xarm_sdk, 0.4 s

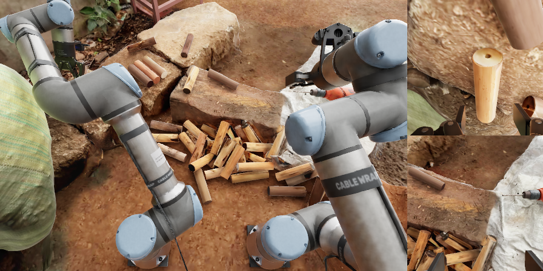R 377 -273 440, 50 -1 -87, 0 -100 1, 88. L 589 581 204, -59 10 -80, -3 -99 -10, 57. Camera -96 20 964, 50 0 -86, 0 -100 0
right.set_servo_cartesian([376.8, -272.9, 440.3, 179.5, -29.7, 0.2])
right.set_gripper_position(850)
left.set_servo_cartesian([589.2, 580.8, 203.7, -173.0, 35.8, 2.2])
left.set_gripper_position(554)

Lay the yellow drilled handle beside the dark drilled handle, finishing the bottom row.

left.set_servo_cartesian([563.2, 584.7, 166.0, -173.0, 35.8, 2.7])
left.set_gripper_position(553)
